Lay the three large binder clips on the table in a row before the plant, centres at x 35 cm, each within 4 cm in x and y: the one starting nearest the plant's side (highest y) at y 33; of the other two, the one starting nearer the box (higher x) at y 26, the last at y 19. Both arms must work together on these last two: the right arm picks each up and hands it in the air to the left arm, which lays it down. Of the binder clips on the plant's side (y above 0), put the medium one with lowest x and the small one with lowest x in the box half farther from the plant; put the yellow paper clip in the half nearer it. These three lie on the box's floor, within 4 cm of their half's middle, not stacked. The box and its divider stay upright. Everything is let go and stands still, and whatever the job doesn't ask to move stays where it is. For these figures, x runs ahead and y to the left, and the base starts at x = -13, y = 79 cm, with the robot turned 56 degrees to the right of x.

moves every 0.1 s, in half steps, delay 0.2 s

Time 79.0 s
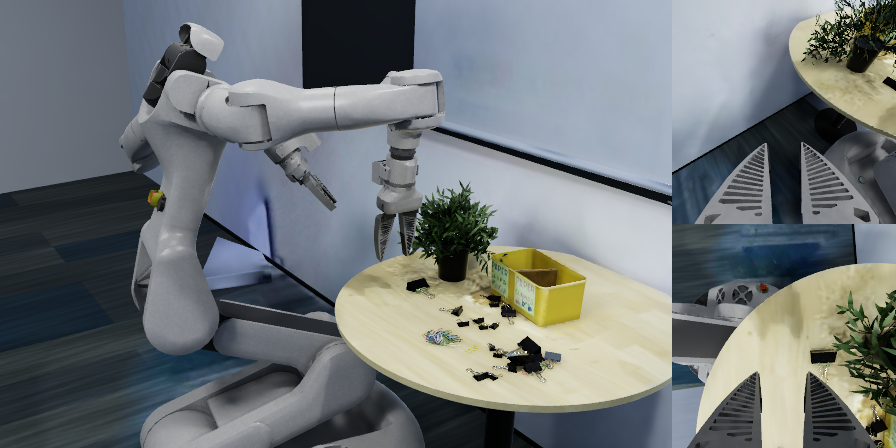C520 R535678682495600508588500548060e538580598 L500680779565576498496500400040e372622749 E500533

B517486513
B517486513
B517487514
B517487514
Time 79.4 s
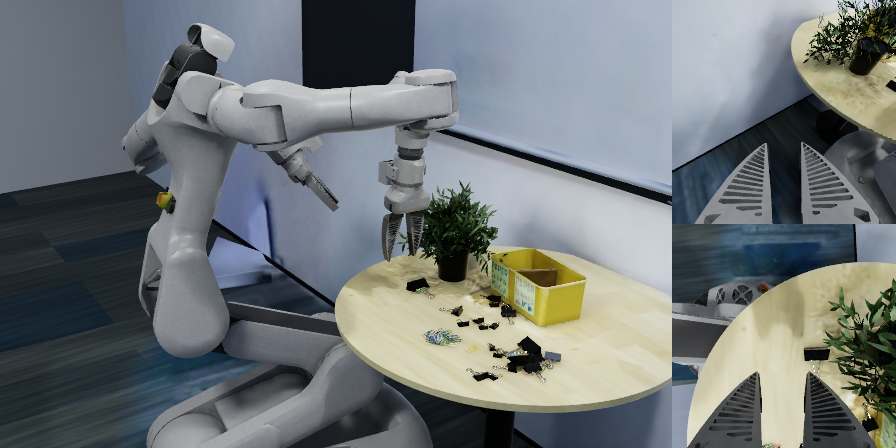C520 R540678682495600508587500550060e545580598 L501680778565576499499500400040e374622745 E500533

B517487513
B517487513
B518487513
B514491509
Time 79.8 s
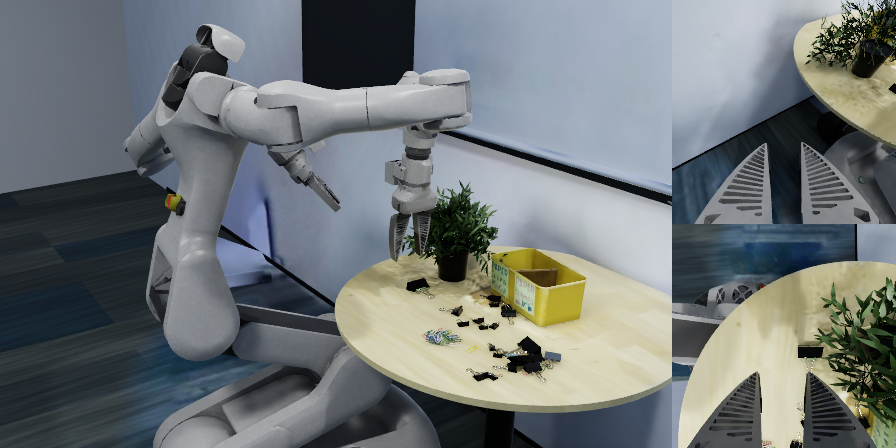C520 R544678682495600508585500552060e551580599 L503680777565576501502500400040e376622741 E500533

B510494506
B506497503
hold
hold
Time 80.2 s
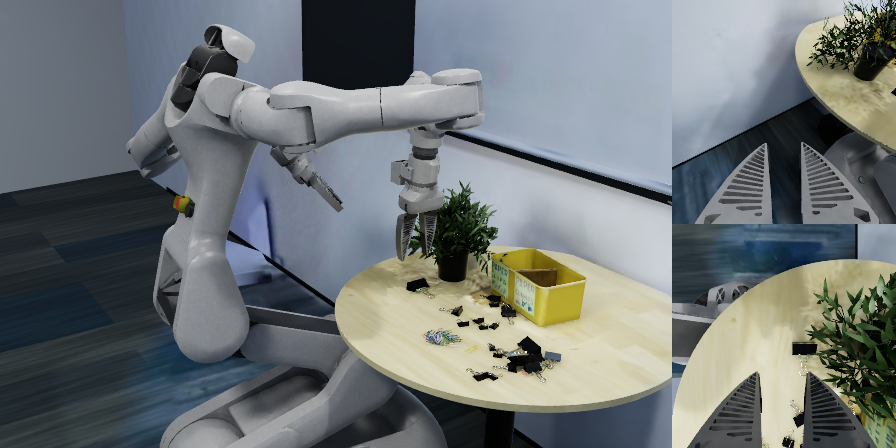C520 R547678682494600508584500554060e556580599 L504680777565576503503500400040e378622738 E500533

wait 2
R510526525501502498500
R519552552504502497500
R516570563504502497500
R512572562502502496500
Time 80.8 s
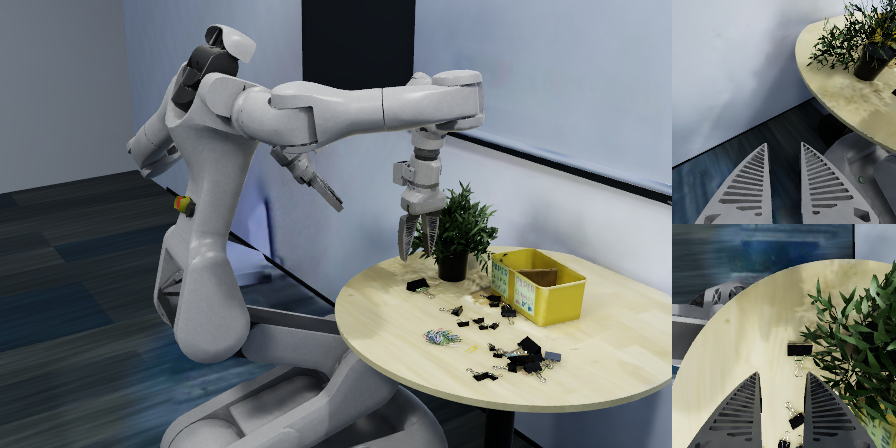C520 R549681686496600509585499553060e556582602 L504680777565576503504500400040e379622737 E500533

R505546536e491518536
R497520512e498500513
R500500504
hold
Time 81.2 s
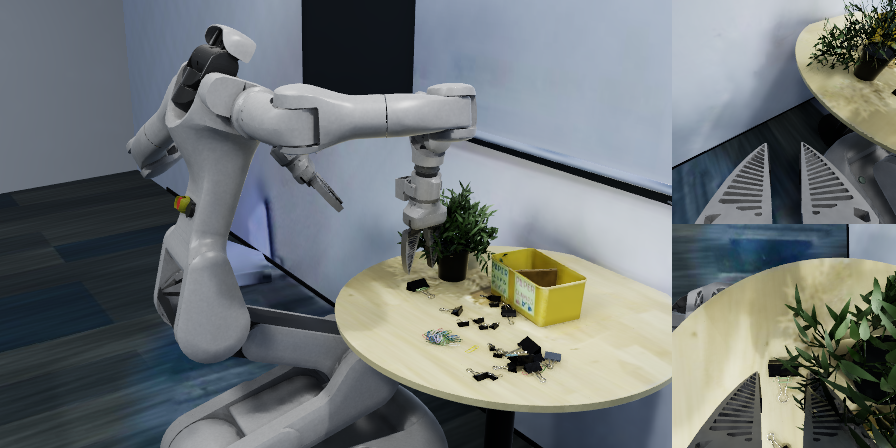C520 R552691695498599510585497552060e554588610 L504680777565576503504500400040e379622737 E500533

hold
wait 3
R497524501
R496548503
R495550502
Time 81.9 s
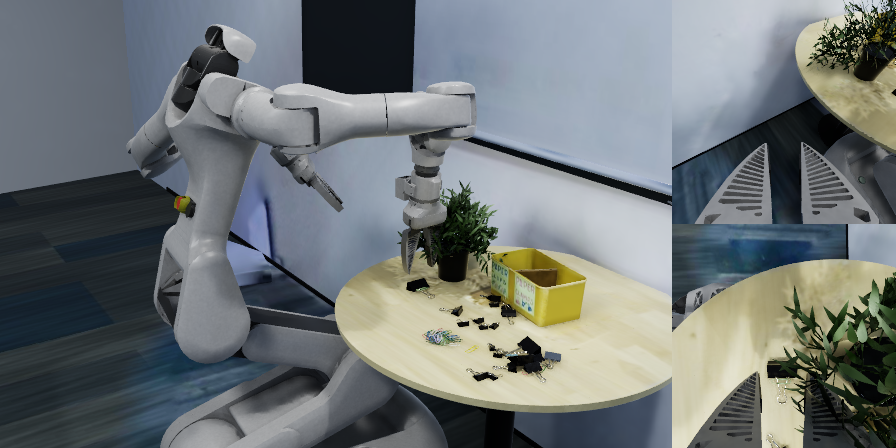C520 R552692695498599510585496552060e554589610 L504680777565576503504500400040e379622737 E500533

R495540502
R496530503
R497526501e497502505
R499520502e500496504
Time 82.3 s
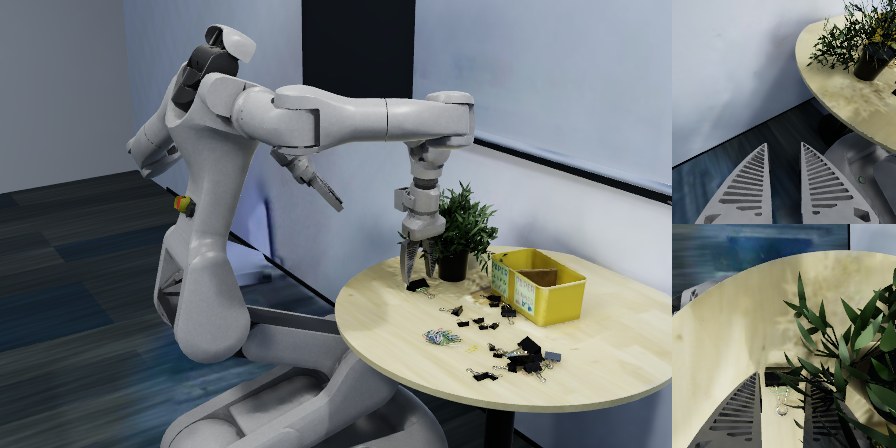C520 R551699696498599510585496552060e553593611 L504680777565576503504500400040e379622737 E500533

R502510505
R503508504
R500508500
R498506499499498502485
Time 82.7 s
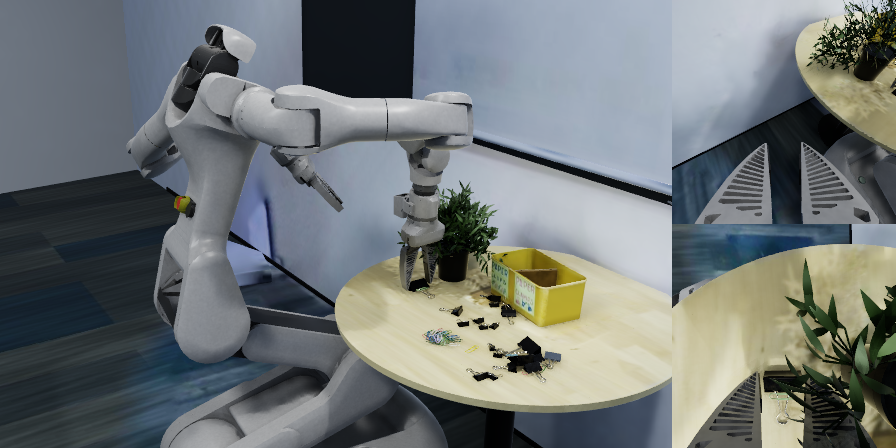C520 R551703696498599510585496552060e553593612 L504680777565576503504500400040e379622737 E500533

R498504499499498502485
R498502499500500500493
R499502497500500500494
R501502498500500500494
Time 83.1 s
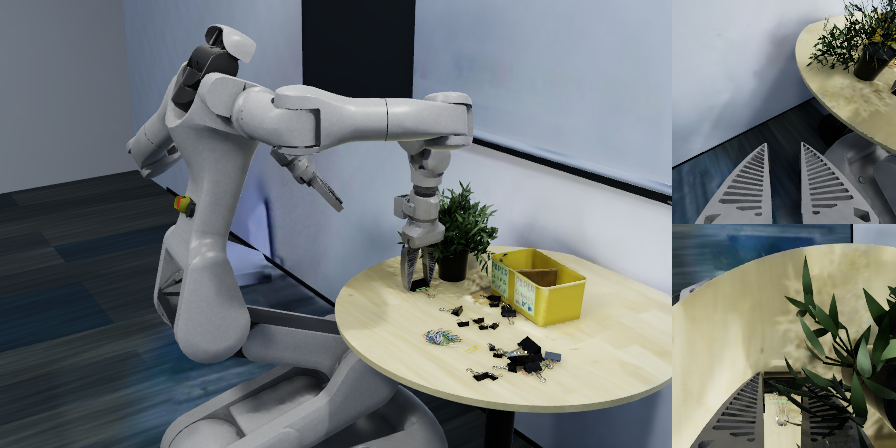C520 R551704697497599510585497553052e553593612 L504680777565576503504500400040e379622737 E500533

R499502497500500500504
hold
hold
hold
hold
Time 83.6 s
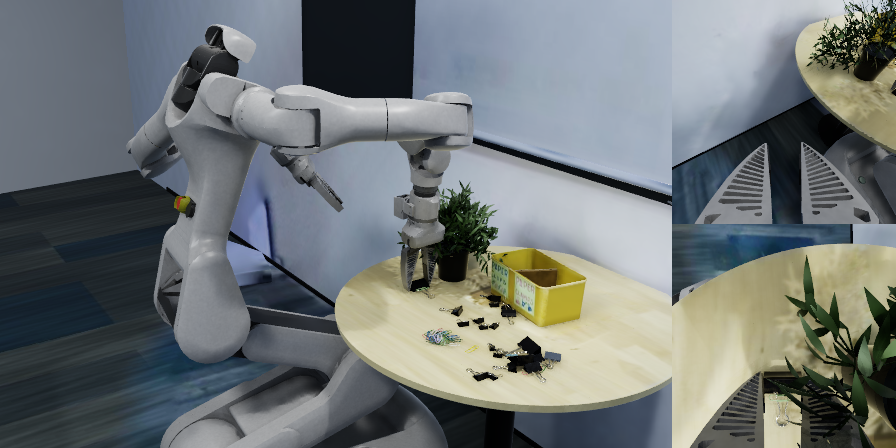C520 R551704696497599511585497553052e553593612 L504680777565576503504500400040e379622737 E500533

R502494501501500498500
R503488504503500495500
R506486505508500488500
R509490504511500481500
R506496501512502479500
R504498500511502481500e502510481
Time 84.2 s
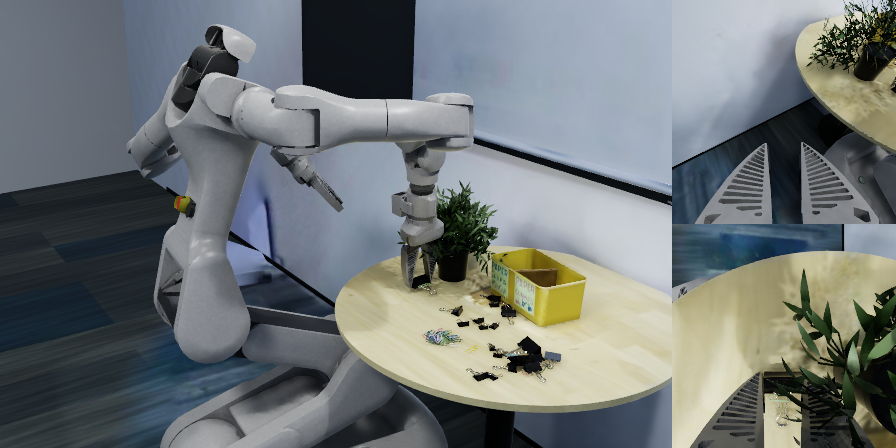C520 R553701698504599515584489553052e553594610 L504680777565576503504500400040e379622737 E500533

R504500497511500481500e502504483
R512492503513498478500
R511490501513500478500
R504496497511500481500
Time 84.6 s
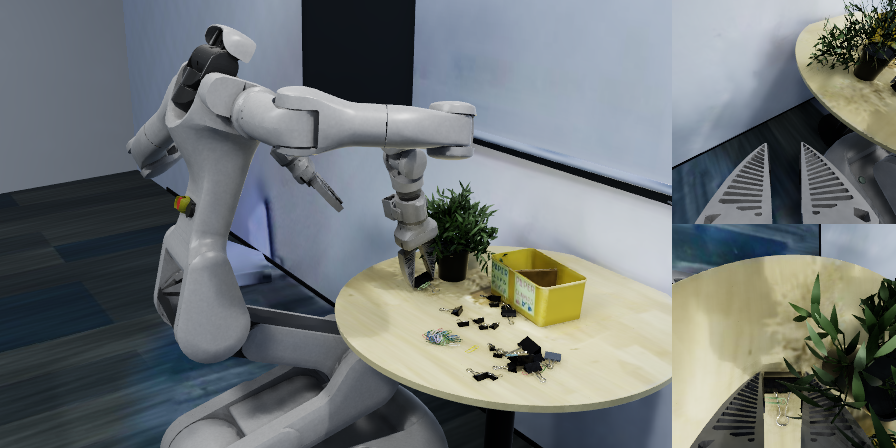C520 R555700699519595524581471551052e553597606 L504680777565576503504500400040e379622737 E500533

R477478489504494493500e504484495
R452456481496490503500e514442503
R448450510494472508500
R435472524487458518500
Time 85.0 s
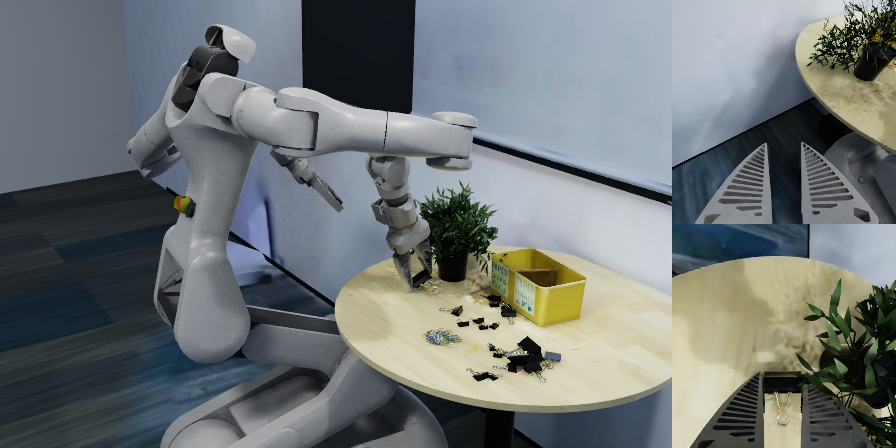C520 R551698697526592529577462551052e553599604 L504680777565576503504500400040e379622737 E500533

R432484562487458518500
R438490599490462515500
R436502609491468514500
R439506611493474510500
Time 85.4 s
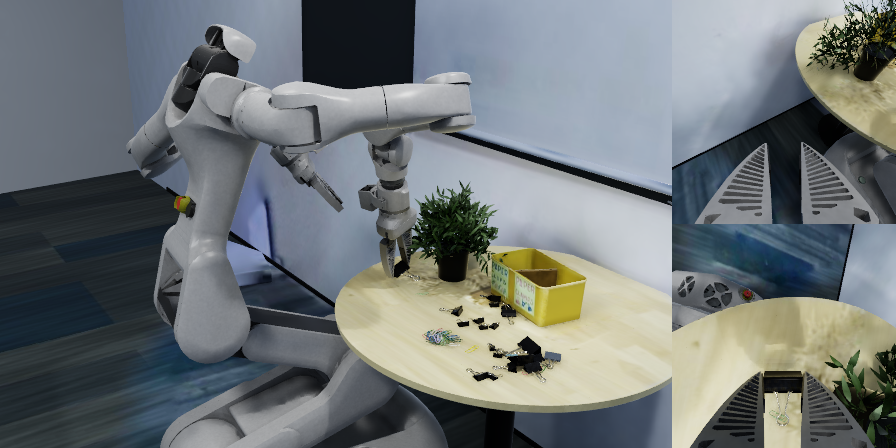C520 R538695704508597524565477572052e554584612 L504680777565576503504500400040e379622737 E500533

R460522574495484506500
R476538535498492504500
R488534510
R492522503
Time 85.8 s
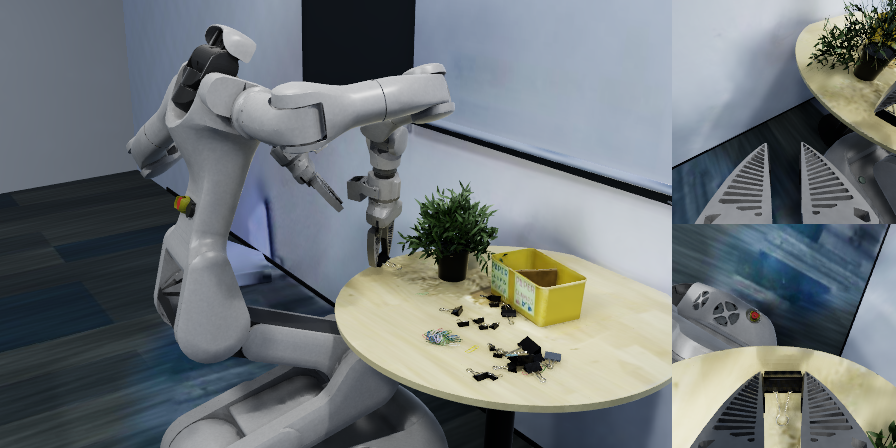C520 R529697721498598520555484582052e548583628 L504680777565576503504500400040e379622737 E500533

R498512504
R501508503
R501504503500500500514
R499500502500500500507
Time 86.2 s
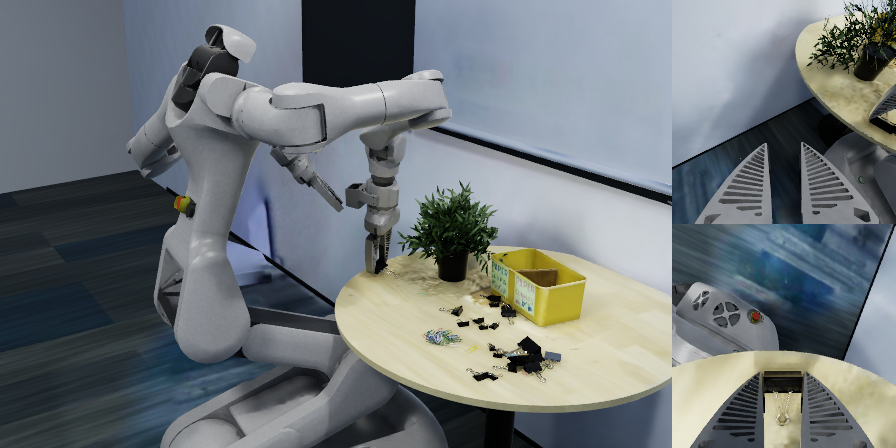C520 R527702721497598520555485582052e547586630 L504680777565576503504500400040e379622737 E500533

hold
hold
hold
hold
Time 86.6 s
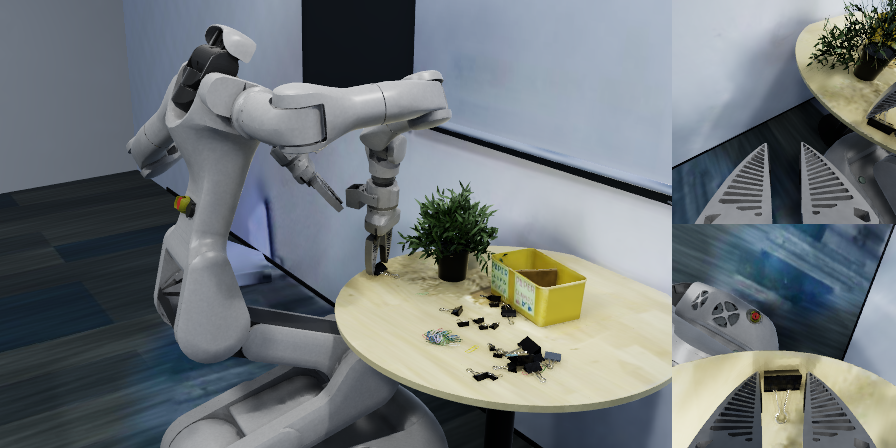C520 R527702722497598520555485582059e547586630 L504680777565576503504500400040e379622737 E500533

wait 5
R502464492
R504428482
R542432451498498499483
R573454420494494499483
R586474406493492501494
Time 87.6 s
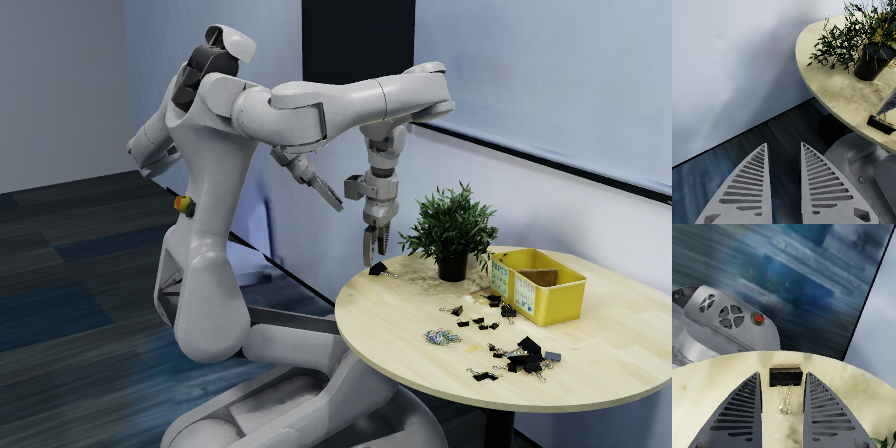C520 R527694718496598519554486583053e549581626 L504680777565576503504500400040e379622737 E500533

R585482408495492502500e528476407
R585488403495494502500e521484408
R581492402493494501500
R582492404493492501500
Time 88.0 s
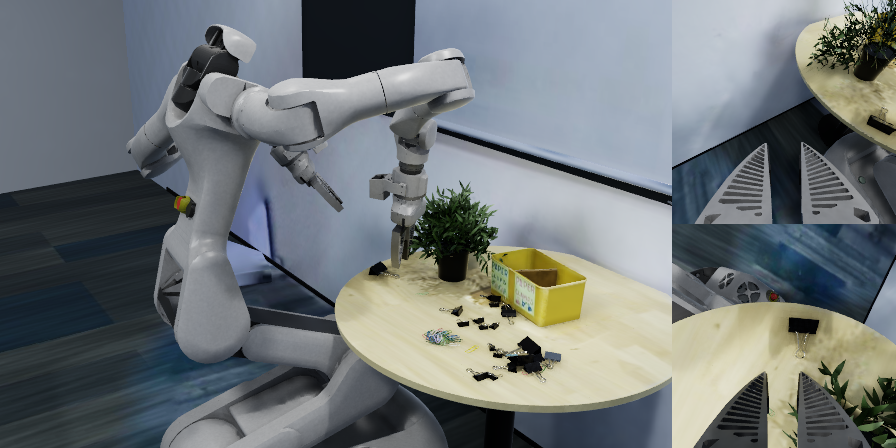C520 R542690699494599514548491587040e554573610 L504680777565576503504500400040e379622737 E500533

R581494406495492502500
R586498406495494502500
R587500404495494502500
R577502415496496500500e495516437
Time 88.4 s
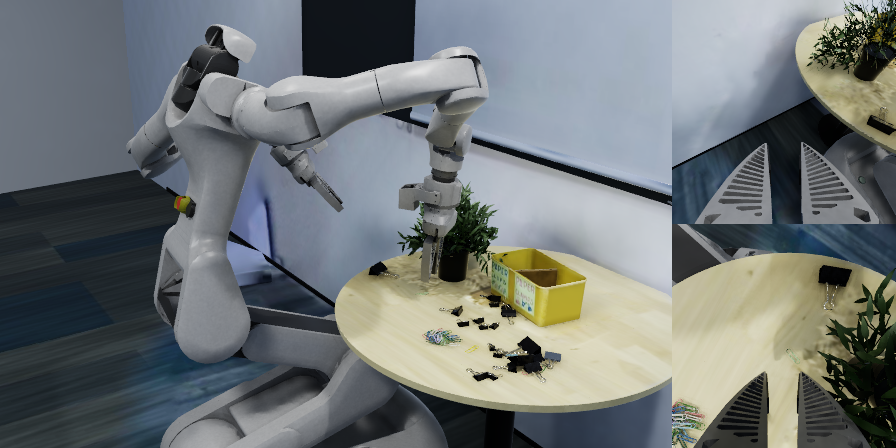C520 R558691679492599508543496590040e556571594 L504680777565576503504500400040e379622737 E500533

R565504427497496501500e496520449
R532506458
R513504482
R503502495
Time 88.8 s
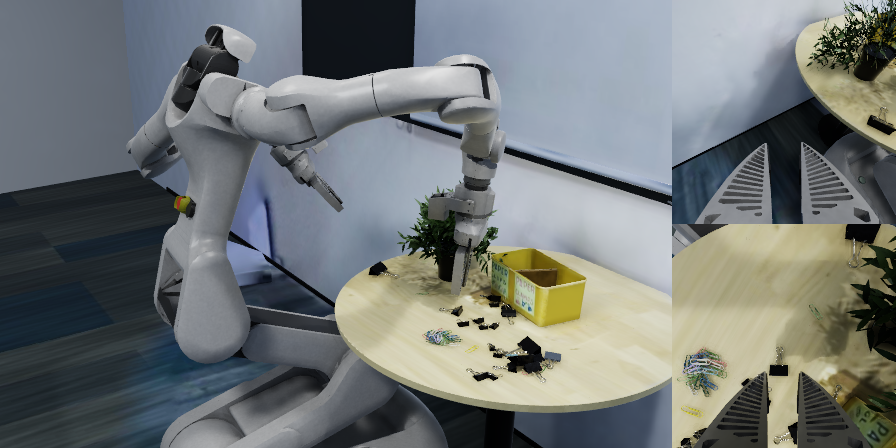C520 R571691664491599505539499592040e555572583 L504680777565576503504500400040e379622737 E500533

R503502495
R503502495
R503502495
R502502496
hold
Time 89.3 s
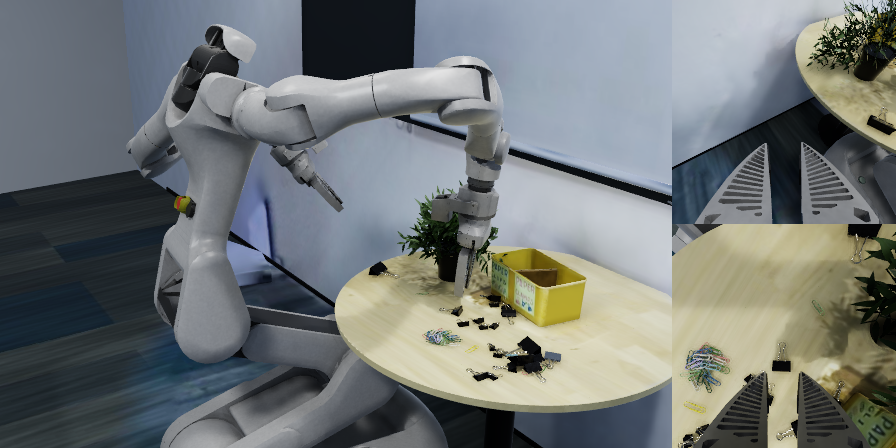C520 R572691663491599505539499592040e555573582 L504680777565576503504500400040e379622737 E500533

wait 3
R496528503500504500500
R494554504498506499500
R496556505
R498544504
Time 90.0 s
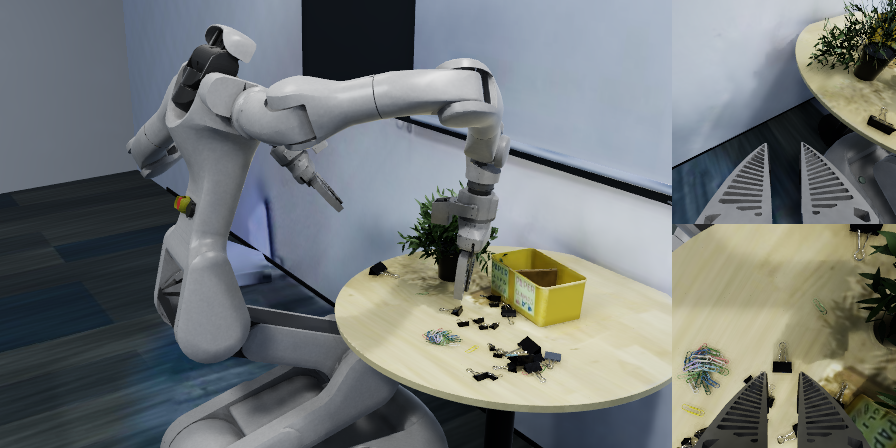C520 R572695662491599505540500591040e555574583 L504680777565576503504500400040e379622737 E500533

R499530502
R499522502
R503512504
R504508502
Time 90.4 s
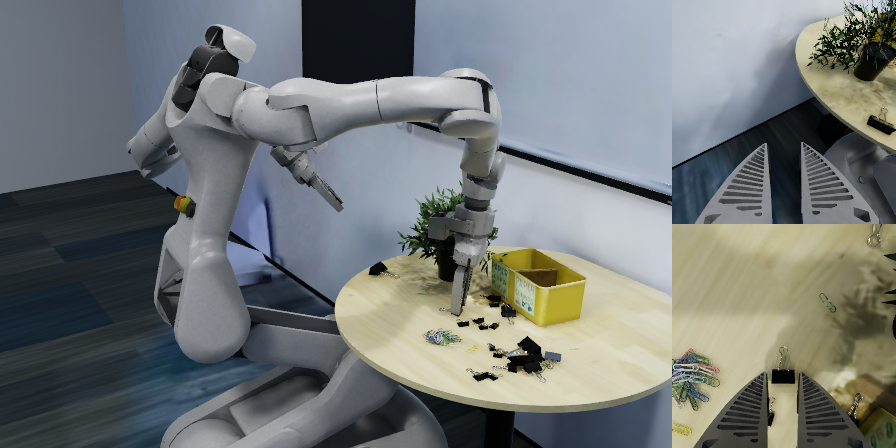C520 R571703663491599504541500591040e556578585 L504680777565576503504500400040e379622737 E500533

R505504503501502498495
R505502504501502498495
R503500504500502500495
R503500504500500500495
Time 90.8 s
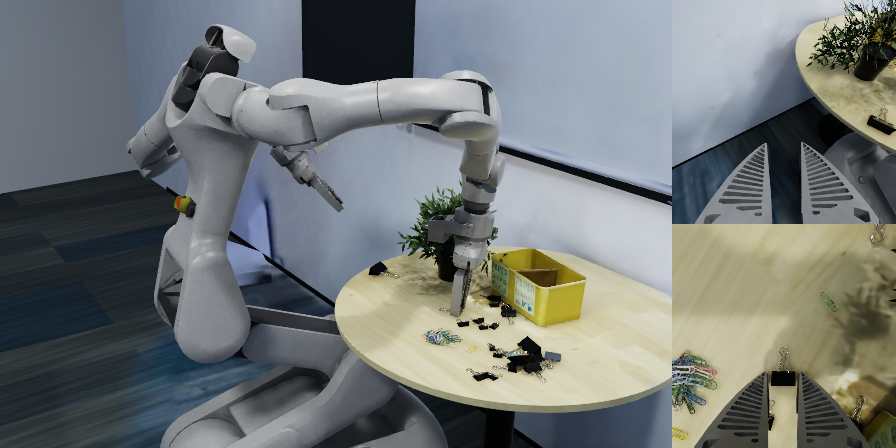C520 R571704663491600504542500591037e556579586 L504680777565576503504500400040e379622737 E500533

R501500503502500501495
R498500504502500501495
R498498504500500500495
R499498502500500500495
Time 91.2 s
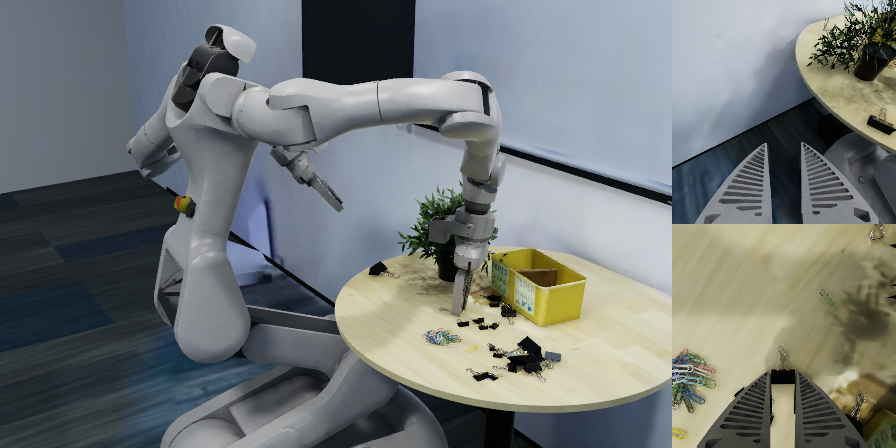C520 R571704663491600504542500591031e556579586 L504680777565576503504500400040e379622737 E500533

R501500503500500500508
hold
hold
hold
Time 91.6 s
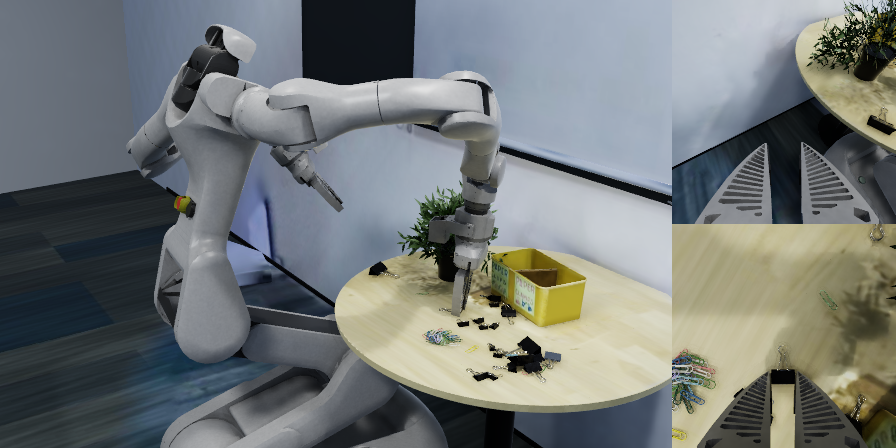C520 R571704663491600504542500591031e556579586 L504680777565576503504500400040e379622737 E500533

hold
R507464499502506501500
R512428497502512501500
R530424497503532499500
R539440497503550499500
R542452492502556501500
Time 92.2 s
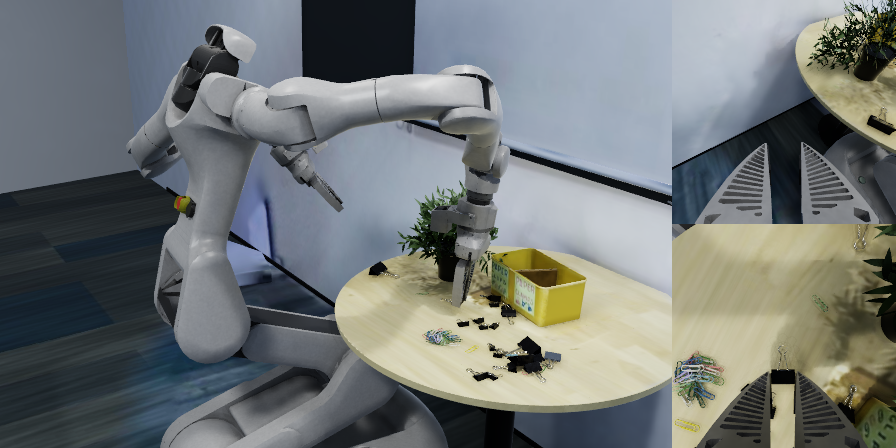C520 R572696663490599506548500587031e555576583 L504680777565576503504500400040e379622737 E500533

R543454494502556501500
R542456496502556501500
R541458493503556499500e497504483
R542458492503556499500e497508483
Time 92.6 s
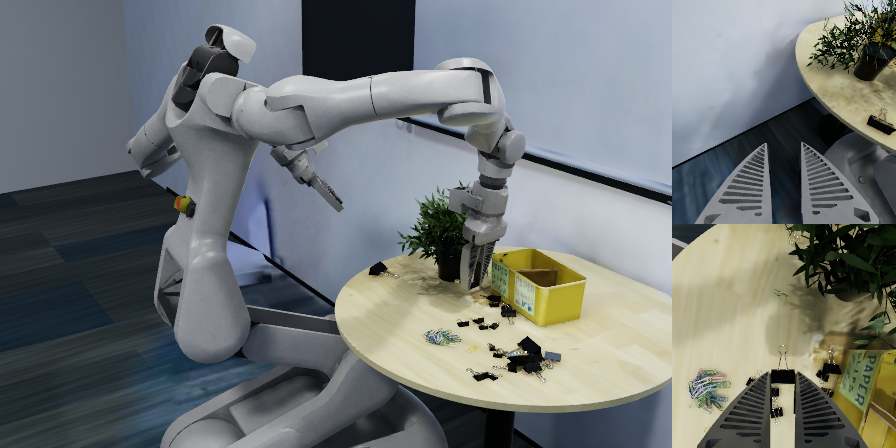C520 R579687662491599511578501562031e555573579 L504680777565576503504500400040e379622737 E500533

R534466485503556504500
R536470486503556504500
R542474487501556503500
R540484486501556503500
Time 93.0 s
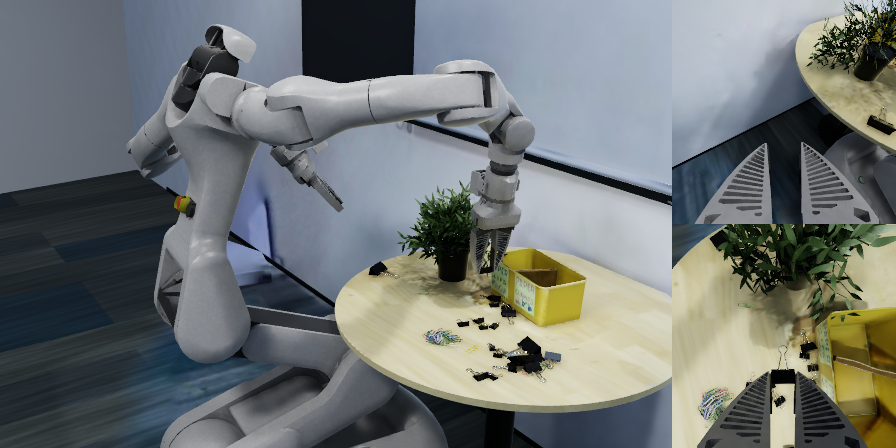C520 R586678662495598517596501527031e554574577 L504680777565576503504500400040e379622737 E500533

R540490486501556503500
R540500482498558504500
R541508480498556504500
R539516479500556504500
